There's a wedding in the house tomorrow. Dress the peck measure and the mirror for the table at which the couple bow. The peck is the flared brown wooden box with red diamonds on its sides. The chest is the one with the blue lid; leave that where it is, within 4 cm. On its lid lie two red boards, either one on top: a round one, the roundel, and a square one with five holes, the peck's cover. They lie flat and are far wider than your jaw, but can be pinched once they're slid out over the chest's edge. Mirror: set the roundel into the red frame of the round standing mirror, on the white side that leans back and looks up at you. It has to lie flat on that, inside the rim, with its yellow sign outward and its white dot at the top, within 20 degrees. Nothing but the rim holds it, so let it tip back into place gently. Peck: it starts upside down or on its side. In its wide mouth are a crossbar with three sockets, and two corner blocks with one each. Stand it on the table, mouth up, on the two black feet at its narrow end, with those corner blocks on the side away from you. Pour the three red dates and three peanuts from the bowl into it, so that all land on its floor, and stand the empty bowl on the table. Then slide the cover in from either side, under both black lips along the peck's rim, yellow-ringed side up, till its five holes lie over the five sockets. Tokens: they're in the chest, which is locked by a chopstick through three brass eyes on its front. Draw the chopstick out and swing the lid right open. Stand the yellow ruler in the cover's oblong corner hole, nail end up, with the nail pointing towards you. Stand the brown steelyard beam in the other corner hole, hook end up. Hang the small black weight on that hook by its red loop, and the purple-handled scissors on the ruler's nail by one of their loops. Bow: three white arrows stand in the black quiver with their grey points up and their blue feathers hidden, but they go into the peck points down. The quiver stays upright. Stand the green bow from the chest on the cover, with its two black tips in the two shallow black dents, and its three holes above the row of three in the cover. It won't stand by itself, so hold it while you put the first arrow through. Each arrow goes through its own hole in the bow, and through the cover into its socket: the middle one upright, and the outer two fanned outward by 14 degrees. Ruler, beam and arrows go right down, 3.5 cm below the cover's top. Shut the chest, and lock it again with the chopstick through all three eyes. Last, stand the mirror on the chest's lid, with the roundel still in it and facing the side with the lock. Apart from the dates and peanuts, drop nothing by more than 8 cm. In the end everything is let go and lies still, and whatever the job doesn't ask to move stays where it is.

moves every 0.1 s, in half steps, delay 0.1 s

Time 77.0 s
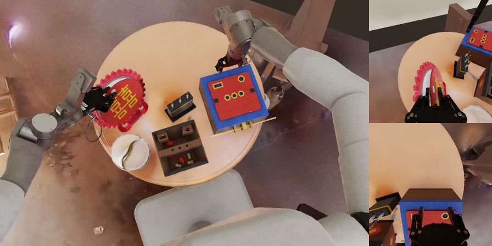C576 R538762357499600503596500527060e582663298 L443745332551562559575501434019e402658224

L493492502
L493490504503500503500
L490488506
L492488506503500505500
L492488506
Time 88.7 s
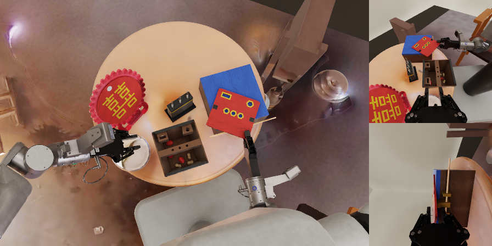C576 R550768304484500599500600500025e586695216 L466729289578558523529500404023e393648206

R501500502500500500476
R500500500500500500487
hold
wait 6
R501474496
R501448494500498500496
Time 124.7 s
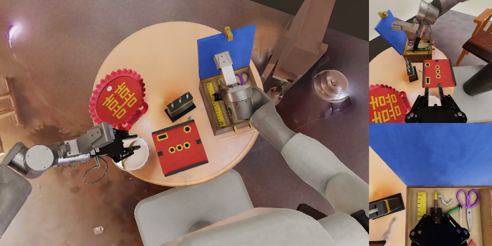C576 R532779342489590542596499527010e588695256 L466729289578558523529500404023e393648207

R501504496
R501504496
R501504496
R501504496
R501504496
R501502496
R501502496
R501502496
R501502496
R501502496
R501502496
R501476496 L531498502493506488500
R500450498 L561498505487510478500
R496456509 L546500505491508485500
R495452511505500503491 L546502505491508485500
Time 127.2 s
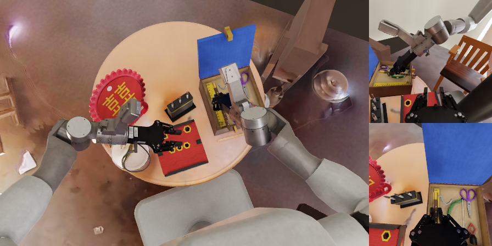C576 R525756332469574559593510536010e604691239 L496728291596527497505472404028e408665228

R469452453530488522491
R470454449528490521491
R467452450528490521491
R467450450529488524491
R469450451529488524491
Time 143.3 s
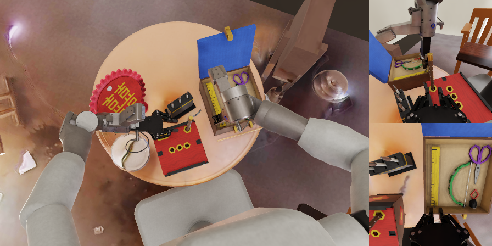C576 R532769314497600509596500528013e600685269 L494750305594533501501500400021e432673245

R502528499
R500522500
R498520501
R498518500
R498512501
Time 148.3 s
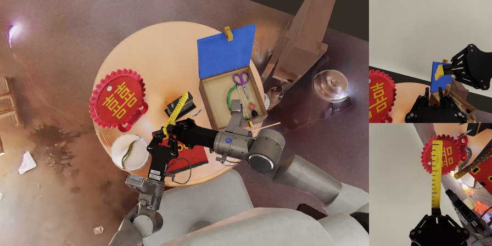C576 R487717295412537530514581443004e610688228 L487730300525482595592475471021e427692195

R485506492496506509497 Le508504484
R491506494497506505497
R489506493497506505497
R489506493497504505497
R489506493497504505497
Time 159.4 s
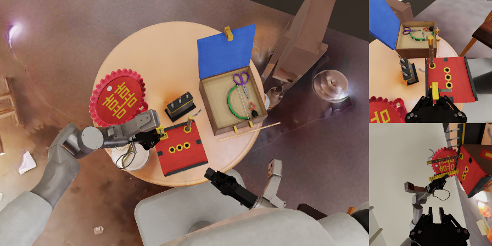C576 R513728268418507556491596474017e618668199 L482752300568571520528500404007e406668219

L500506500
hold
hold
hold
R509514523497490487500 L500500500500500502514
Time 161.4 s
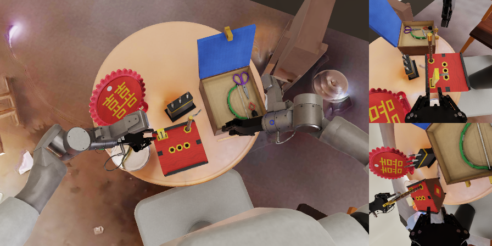C576 R532748302439579497578560483025e626673249 L475746298568571519527500404018e402664215

R526508554500476469500
R524510551500476469500
R527510550501476471500
R527512546501476471500
R535518542500476469500
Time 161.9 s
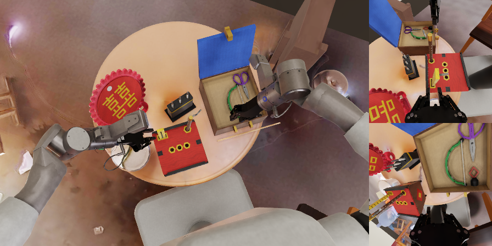C576 R541752312466593485594535501025e617675265 L475745298568571519527500404018e402664215

R535520540500476469500e466484568
R545528536502476469500e475478560
R551532534505478470500
R536524521503486480500
R524520510501490488500
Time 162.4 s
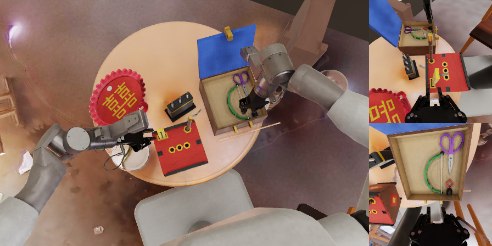C576 R551759318492598481597512520025e610673276 L475745298568571519527500404018e402664215

R526522511502492490500e501480521
R525524506502494490500e504474524
R528516511505496489500
R520512509504496493500
R515512506
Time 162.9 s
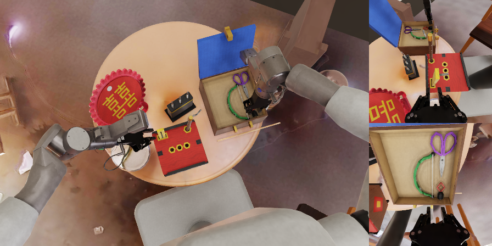C576 R557764320500599483597504525025e609670280 L475745298568571519527500404018e402664215

R512510503501498496500e500480516
R510510502501498494500e500476523
R513506507501496494500
R513506507
R509506504501498496500
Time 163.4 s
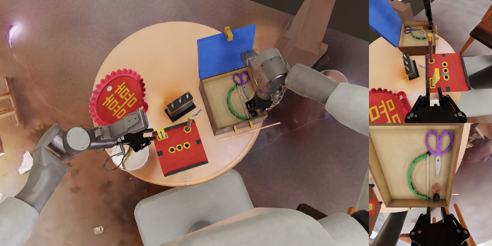C576 R559767320503598483596501527025e609668282 L475745298568571519527500404018e402664215

R505504503
Re500490508
Re502488509
R503496505
R501498504
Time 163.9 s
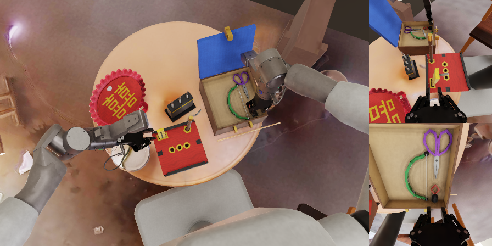C576 R560767320505598483596500528025e609667283 L475745298568571519527500404018e402664215

hold
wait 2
R500516502
R499528504
R500528498
R500524498
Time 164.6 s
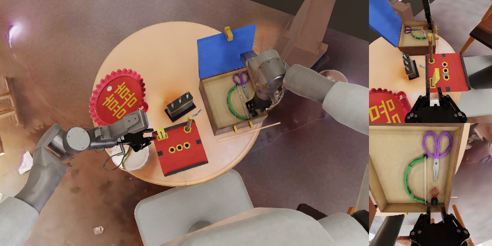C576 R560771321505599484596500527025e607668284 L475745298568571519527500404018e402664215

R500522498e494496509
R501520496e495492511
R501508502
R501506502
R500510502
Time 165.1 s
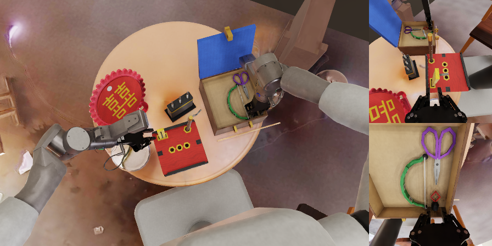C576 R560775321505598483596500527025e606668285 L475745298568571519527500404018e402664215

R500514500
R500514498
R500512498e496490509
R500506498500500500475e499488510
R501500502502498500475
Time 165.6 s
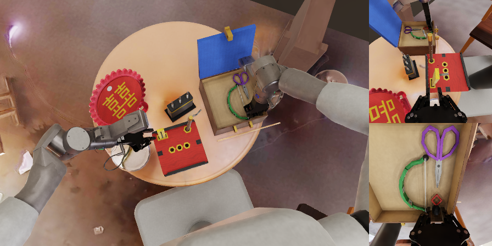C576 R560778320505598483596500528020e604668286 L475745298568571519527500404018e402664215

R501500502502500500481
R501500502500500500481
R500500500500500500481
hold
hold
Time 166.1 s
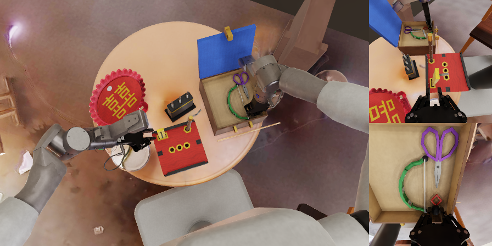C576 R560778321505599484596500528020e605667286 L475745298568571519527500404018e401664214

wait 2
R500476498 L495500472510494502500
R500452498 L490500444517490506500
R497454503 L493504436511492505500
R497452505501498502490 L513498439513492505500
R496442501501496502490 L526492437521490507500
R497454503 L529496441512496503500
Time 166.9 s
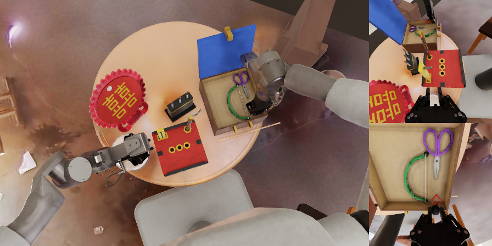C576 R560766320505599484596500528020e610663286 L475744287560570538536519409018e397660201

R487474495504488509490 L533504442507498504500
R478482482506478516490 L534506447514494510500
R480486481507480514490e526476494 L539508442509496506500
R480486482506478516490e524474494 L525506465
R477482486509472521490 L507502489
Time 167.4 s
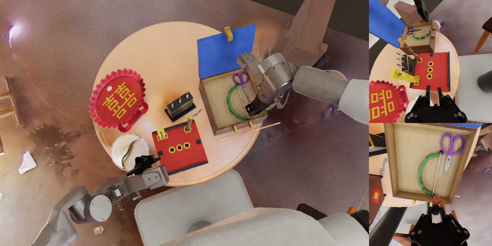C576 R556762317495599490590509543020e616658284 L482745276556570545537527411018e396659193

R472478487509470523490
R472480489509470523490
R468480494509470523490
R470482497509472521490
R468482502509472521490
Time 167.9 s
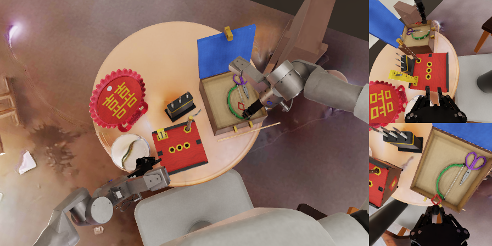C576 R547757315477597494572521566020e621653281 L482745276556570545537527411018e396659193

R467480506509470523490
R468480511511470523490
R470482513511472523490
R469482515509472521490
R471484517509472521490
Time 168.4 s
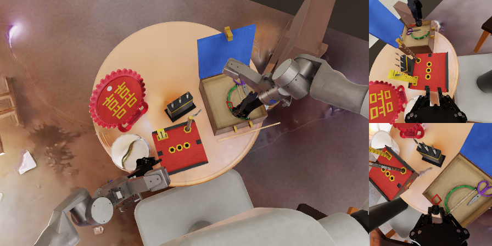C576 R539753317460591494548527583020e622651281 L482745276556570545537527411018e396659193

R466482518511472523490
R468484519511472523490
R469484517509472523490
R471486517509472521490
R469486515511470521490
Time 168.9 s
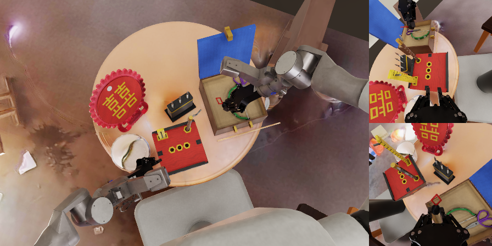C576 R531748320443582488519526595020e620651284 L482745276556570545537527411018e396659193

R467486514511470523490
R468486511509472523490
R471486509509474521490
R472486505511472523490
R471488501511472523490
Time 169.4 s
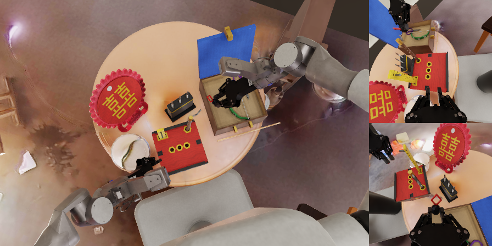C576 R521743322430568477484517597020e614654287 L482745276556570545537527411018e396659193

R474490497509474521490
R477490494508478518490
R483494496505482514490
R487496495504486509490
R489496495504490507490e490516499
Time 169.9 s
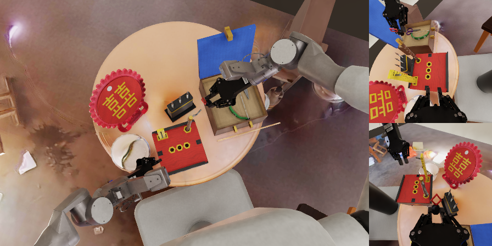C576 R516741320426559467464507593020e609658290 L482745276556570545537527411018e396659193

R491496494504490509490e492514498
R491496494504492509490
R491496494502492507490
R491496494502492507490
R494498499501496504490
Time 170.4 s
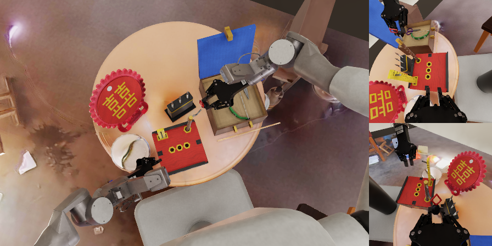C576 R514740318425555463456501590020e607660290 L482745276556570545537527411018e396659193

hold
hold
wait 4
R503506497500502500490
R508512494500504502490
R511516490499506504490
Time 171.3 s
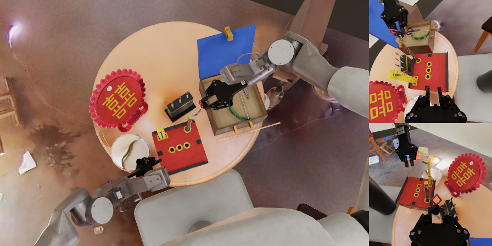C576 R514741318424554464457501590020e606661290 L482745276556570545537527411018e396659193

R511516490499506504490
R506510493
R501502496
R495502495
R492504492
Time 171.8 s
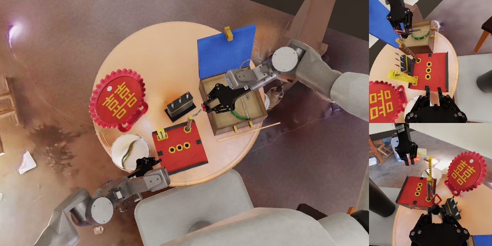C576 R515743316422552466460500592020e608662288 L482745276556570545537527411018e396659193

R488506489
R487508486
R489512487
R493514488
R494514490
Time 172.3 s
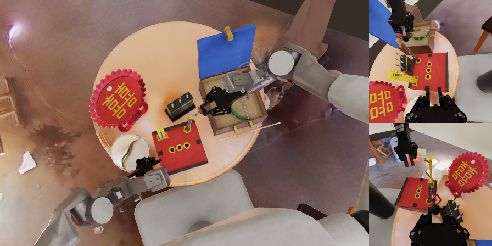C576 R513744314422552466460500592020e607663288 L482745276556570545537527411018e396659193

R496514493
R497512495
R497510495
R497512495
R498512493
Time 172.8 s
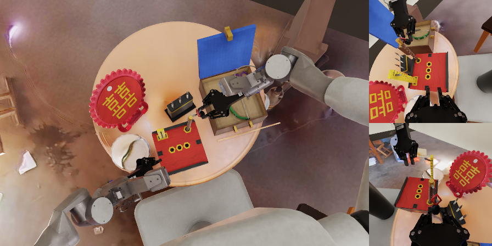C576 R511747313422552465460500592020e606664288 L482745276556570545537527411018e396659193

R499508496
hold
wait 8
R502502499499500498514
R502502499499500498513
R500500498500500500511
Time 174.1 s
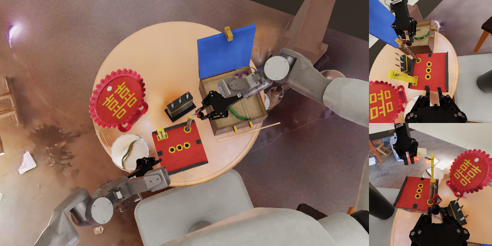C576 R512749312423553465460501592030e605664288 L482745276556570545537527411018e396659193

R497494503
R498494501
R497494503
R497494503
R517478513
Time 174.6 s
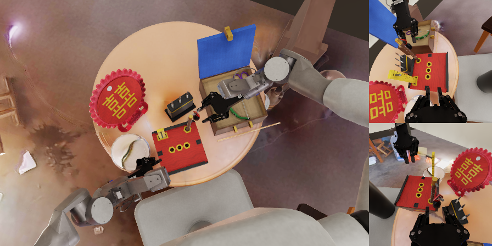C576 R512749312423553465460501592031e606664288 L482745276556570545537527411018e396659193

R540464522
R543466534509494498500
R535478534516486494500
R521488532523480491500
R515498531526478488500
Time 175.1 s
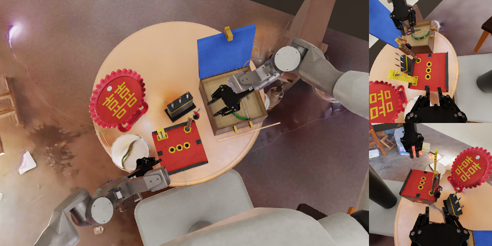C576 R521745317428559464453497588031e608660289 L482745276556570545537527411018e396659193

R508502527526478488500
R506502524525476490500
R504502524525476490493
R504502526525476490493
R504502524525476490483
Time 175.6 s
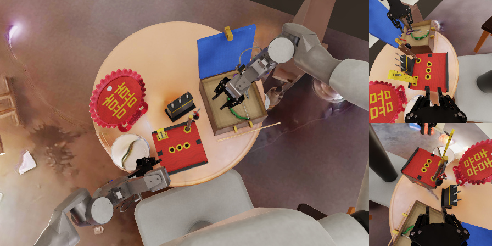C576 R526749323446577466433484572026e605657293 L482745276556570545537527411018e396659193

R502504523526476488487
R504504524526476488492
R502504523525476490500
R504508524525476490500
R505508522525476490500
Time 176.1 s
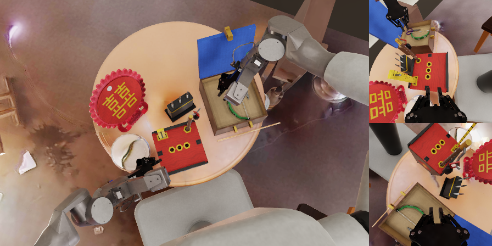C576 R529752329461589474418480554013e603654295 L482745276556570545537527411018e396659193

R506510524526476488500
R506510526526476488500
R506512526526476488500
R509514529524476487500
R511516530524476487500
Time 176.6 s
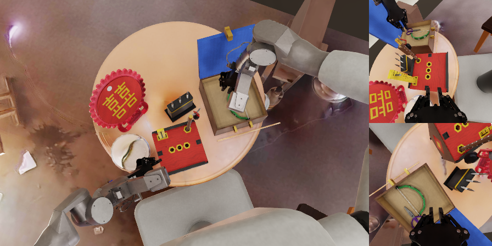C576 R534757337479597492405482527013e601653297 L482745276556570545537527411018e396659193

R513518532526476488500e494508500
R514520534524478487500e494512499
R513524532523478489500
R515524537523478489500
R519524532519482490500
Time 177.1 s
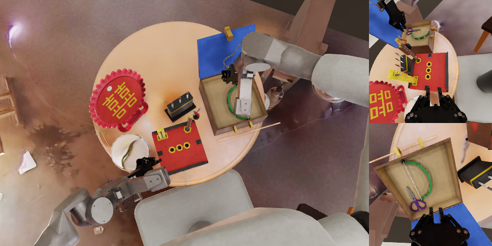C576 R539764347491599512400490503013e598655297 L482745276556570545537527411018e396659193

R514518526515488491500
R512514519510490492500
R506510516507492496500
R507508514507494498500
R505508512505496497500
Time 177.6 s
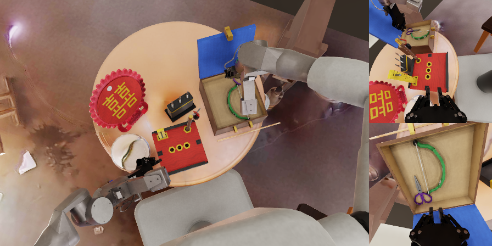C576 R542767352495598521400497493013e596656298 L482745276556570545537527411018e396659193

R504506509505496497500
R502504509504496499500
R502506507504496499500
R504506509504496499500
R500504506
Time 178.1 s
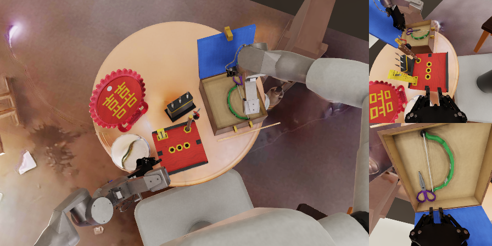C576 R544769355497597526401500488013e596656298 L482745276556570545537527411018e396659193

hold
hold
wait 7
R498518500500498498500
R496532501
R498532500
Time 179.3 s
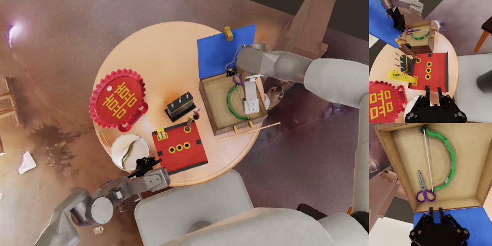C576 R543772355497597526401500488013e594657298 L482745276556570545537527411018e396659193

R502526500
R504522501
R504520499
R504516501
R504514501
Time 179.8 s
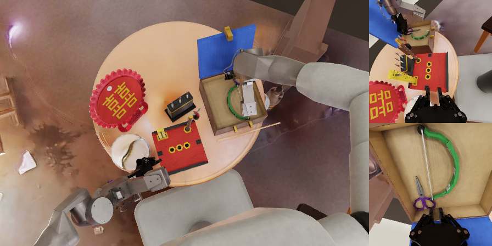C576 R543777355497597526401500488013e590660297 L482745276556570545537527411018e396659193

R504514501
R502514500
R502512500
R501508502500498500495
R503506503500498500495
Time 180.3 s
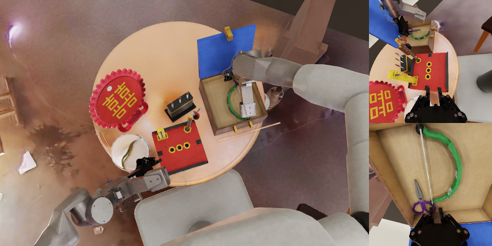C576 R543780356497597526401500487011e589662297 L482745276556570545537527411018e396659193

R502506499500500500490
R499504498500500500493
R499504498500500500494
R500504498500500500495
R500504498500500500495
hold
R500504498
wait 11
R500476498 L521498507493494488500
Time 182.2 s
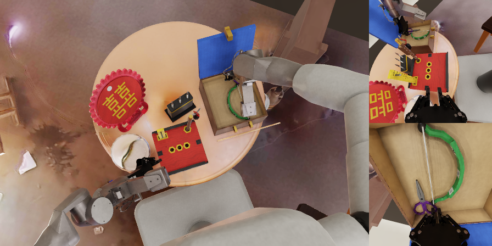C576 R544780356497597526401500487005e590661297 L482745276556570545537527411018e397660194

R500448498 L540494512483486477500
R498428501 L553492518480484474500
R496426501503500503496 L554494516480484474500
R485438478512500511496 L548494514483486477500
R478448457518500519496 L540496514485488480500
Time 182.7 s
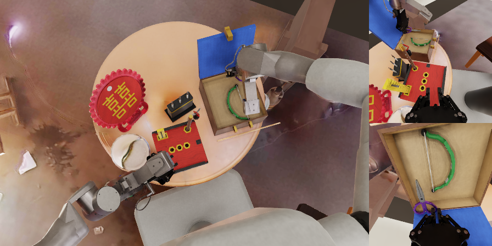C576 R542765354494595529401497488005e599655296 L493743278564564541552502415018e400666197

R479462443515500520496 L534496513486488482500
R482464442515500520496 L534496513486488484500
R478462441517500521496 L538496512486488482500
R478468441516500518496 L536494513488490482500
R480470439516500518496 L534496511486490482500
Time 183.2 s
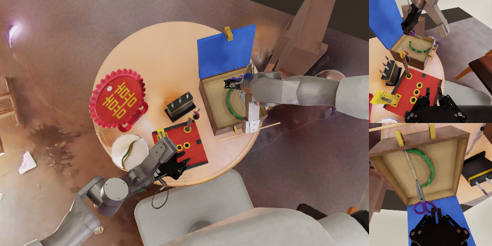C576 R536756341477587544403481487005e613652289 L502742281570559540560483422018e404672199

R478466439515500520496 L536496513484488482500
R480470439514500518496 L534496511486488484500e525530498
R480468441516500518496e531508467 L534496511488488482500e528530497
R479466437517500521496e529510466 L538496512486488480500
R482472440514500520496 L534498513486488482500
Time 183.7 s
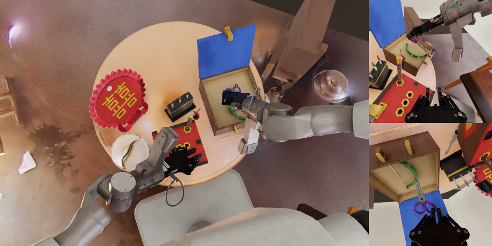C576 R530746329463573558407466483005e621652283 L510741284575553540563463432018e409678200

R481472437514500520496 L534496513486488484500
R478466439515500520496 L536496511484488482500
R481472437512500518496 L536494511486490482500
R482470440514502518496 L519498507494494490500
R480468441516500518496 L505500503
